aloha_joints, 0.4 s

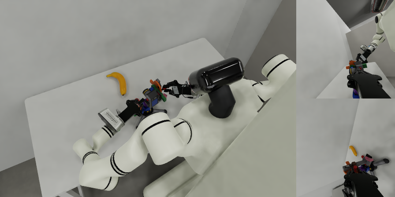R joints 5 90 -155 -129 -32 38 -203, 307 -22 220, 72 56 -41, -42 -11 -90, 19. L joints -7 -94 114 50 29 84 -36, 290 117 239, 31 -95 1, -92 -30 -26, 0. Camera -176 348 1035, 48 -27 -83, -49 -87 0
[-0.114, -1.644, 1.993, 0.876, 0.501, 1.464, -0.627, 0.00, 0.084, 1.564, -2.699, -2.257, -0.555, 0.671, -3.535, 0.31]

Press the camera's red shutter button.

[-0.114, -1.644, 1.993, 0.876, 0.501, 1.464, -0.627, 0.00, 0.100, 1.564, -2.699, -2.263, -0.538, 0.692, -3.542, 0.00]
